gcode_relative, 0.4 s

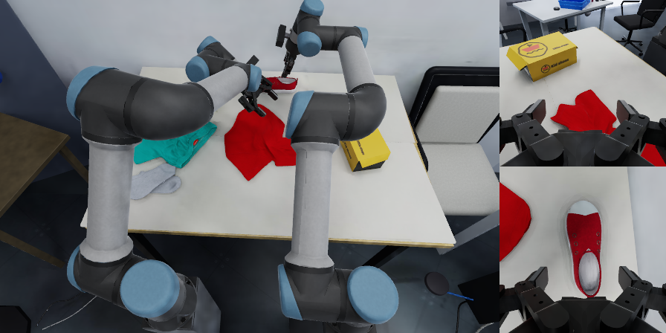R 893 -101 132, 12 22 -97, 99 -13 9, 84. L 615 -30 192, -40 -75 -53, -88 47 0, 85. Camera -125 20 953, 54 1 -84, 3 -100 0

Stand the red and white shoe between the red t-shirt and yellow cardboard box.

T1 G91 G1 X12.3 Y14.0 Z-59.8 A0.5 B0.1 C2.9 S84.3
T2 G91 G1 X0.0 Y0.0 Z0.0 A0.0 B0.0 C0.0 S85.0
